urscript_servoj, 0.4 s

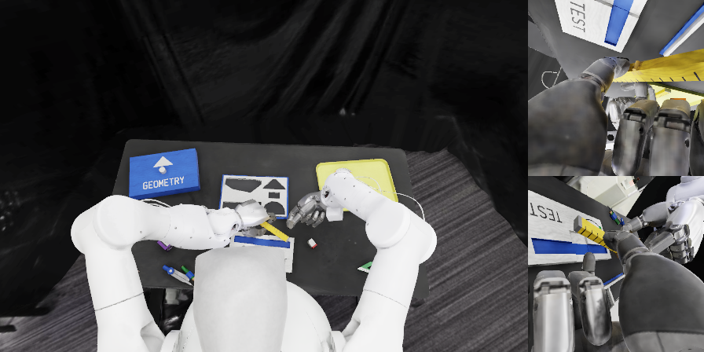R joints 101 -26 -61 66 -1 49 1, 383 -122 113, -74 64 -20, -28 -3 96, 25, tips -44 -80 198, -42 -110 197, -22 -77 99, -3 -78 93, 16 -85 82. L joints 112 -18 -57 104 -73 -32 -10, 385 -42 108, 0 -33 -94, 83 -53 19, 17, tips -45 79 195, -47 105 194, -28 75 100, -8 77 94, 9 86 86. Camera 78 -28 1154, 43 -1 -90, -1 -100 0
servoj([1.7611, -0.4600, -1.0579, 1.1479, -0.0178, 0.8503, 0.0129]) # right
rq_move(190) # right
set_thumb([-0.044, -0.080, 0.198]) # right
set_index([-0.042, -0.110, 0.197]) # right
set_middle([-0.022, -0.077, 0.099]) # right
set_ring([-0.003, -0.078, 0.093]) # right
set_little([0.016, -0.085, 0.082]) # right
servoj([1.9544, -0.3172, -0.9986, 1.8224, -1.2721, -0.5524, -0.1828]) # left
rq_move(209) # left
set_thumb([-0.045, 0.079, 0.195]) # left
set_index([-0.047, 0.105, 0.194]) # left
set_middle([-0.028, 0.075, 0.100]) # left
set_ring([-0.008, 0.077, 0.094]) # left
set_little([0.009, 0.086, 0.086]) # left

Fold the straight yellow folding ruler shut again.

servoj([1.7591, -0.4585, -1.0577, 1.1450, -0.0193, 0.8543, 0.0135]) # right
rq_move(182) # right
set_thumb([-0.044, -0.081, 0.197]) # right
servoj([1.9684, -0.3170, -1.0003, 1.8055, -1.2925, -0.5458, -0.1358]) # left
rq_move(231) # left
set_thumb([-0.046, 0.079, 0.195]) # left
